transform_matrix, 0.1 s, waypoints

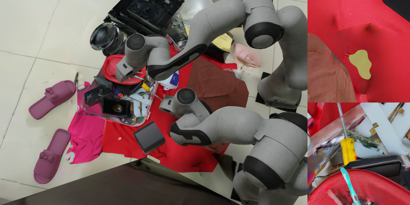R 662 -55 159, 6 1 -100, 53 85 4, 24. L 400 67 112, -1 0 -100, 100 -2 -1, 45. Camera 401 431 1376, 10 -29 -95, -94 -33 0
right matrix: -0.844 0.533 0.058 0.662 0.534 0.845 0.007 -0.055 -0.045 0.037 -0.998 0.159; gripper: 0.024
left matrix: 0.022 1.000 -0.010 0.400 1.000 -0.022 -0.004 0.067 -0.004 -0.010 -1.000 0.112; gripper: 0.045

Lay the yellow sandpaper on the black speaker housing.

right matrix: -0.896 0.386 0.219 0.652 0.376 0.923 -0.086 -0.054 -0.235 0.005 -0.972 0.172; gripper: 0.027
left matrix: 0.021 1.000 0.001 0.397 1.000 -0.021 0.001 0.066 0.001 0.001 -1.000 0.110; gripper: 0.046
